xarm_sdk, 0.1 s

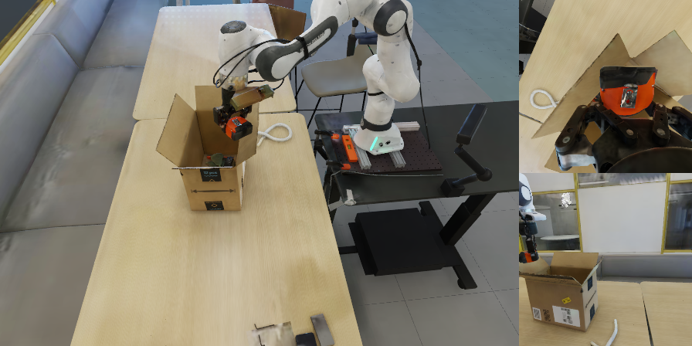R 616 224 377, 6 2 -100, 82 57 6, 72. Camera 578 1097 1104, -4 -67 -74, -100 6 0
arm.set_servo_cartesian([615.9, 224.0, 376.7, 176.4, 0.8, 125.1])
arm.set_gripper_position(699)

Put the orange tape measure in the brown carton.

arm.set_servo_cartesian([622.1, 222.0, 365.4, 176.5, -1.0, 123.1])
arm.set_gripper_position(311)
